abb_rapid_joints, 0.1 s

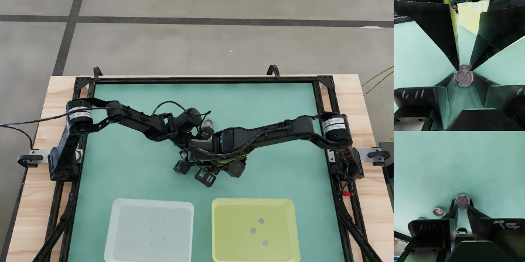R joints -1 119 88 -48 8 -148, 29 -25 41, 15 18 -97, -84 54 -3, 16. L joints 17 122 61 13 38 32, 35 -16 12, -44 -69 -58, -85 52 2, 35. Camera -300 12 1017, 41 1 -91, 0 -100 -1
T_ROB_R: MoveAbsJ [-0.8,119.2,88.3,-48.0,8.2,-148.4], vmax, fine, tool0;
T_ROB_R: g_MoveTo 16.3;
T_ROB_L: MoveAbsJ [17.2,122.3,61.1,13.3,38.4,32.5], vmax, fine, tool0;
T_ROB_L: g_MoveTo 35.0;

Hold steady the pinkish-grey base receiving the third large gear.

T_ROB_R: MoveAbsJ [-0.9,120.6,87.4,-45.3,8.8,-148.8], vmax, fine, tool0;
T_ROB_R: g_MoveTo 11.4;
T_ROB_L: g_MoveTo 24.8;
